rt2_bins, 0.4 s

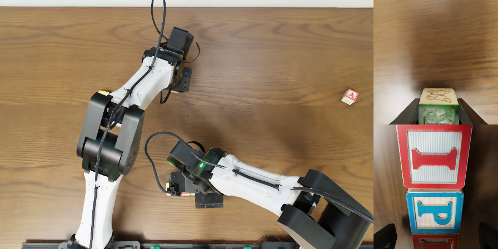R 170 -19 23, 0 -2 -100, 100 3 0, 69. L 476 73 27, 28 -4 -96, -16 -99 -1, 30. Camera 38 36 920, 33 0 -95, 0 -100 0

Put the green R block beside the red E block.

0 130 129 143 127 128 127 55 128 127 148 128 128 126 198
